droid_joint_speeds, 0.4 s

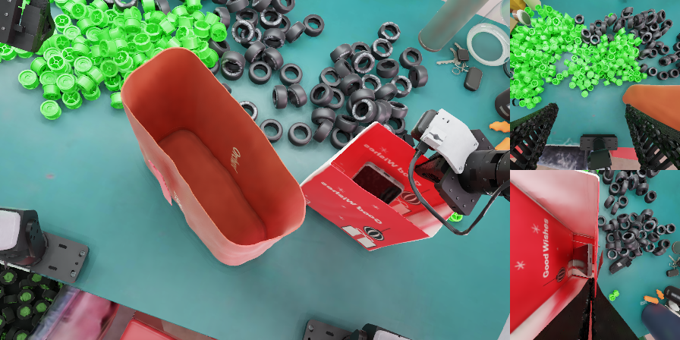R joints -3 87 96 -89 -21 -73, 282 -264 263, 18 35 -92, 94 -33 6, 3. L joints 12 77 98 -84 7 9, 274 350 317, 46 -1 -89, 0 -100 2, 94. Camera 5 1 853, 31 -4 -95, 30 -95 13

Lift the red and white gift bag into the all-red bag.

[0.14, -0.18, 0.41, -0.05, 0.07, 0.44, 1.00, 0.00, 0.00, 0.00, 0.00, 0.00, 0.00, 0.00]
